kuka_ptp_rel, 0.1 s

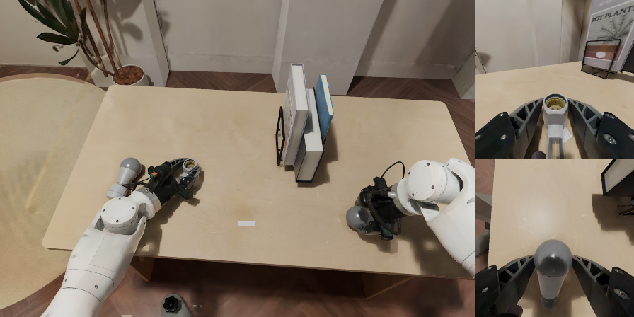R joints -24 -52 11 -52 5 1 65, 539 -231 36, 10 29 -95, 99 9 13, 58. L joints 67 -66 -74 -50 -23 -7 -28, 622 237 28, 87 -42 -25, -43 -90 0, 39. Camera 175 23 770, 55 10 -83, 17 -99 0

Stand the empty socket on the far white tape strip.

R: PTP_REL {A1 -0.17, A2 -0.27, A3 -0.04, A4 0.48, A5 -0.05, A6 -0.26, A7 -0.24}
R: GRIP(16.8)
L: PTP_REL {A1 -0.13, A2 -0.12, A3 0.05, A4 0.44, A5 0.04, A6 -0.31, A7 -0.04}
L: GRIP(0.0)
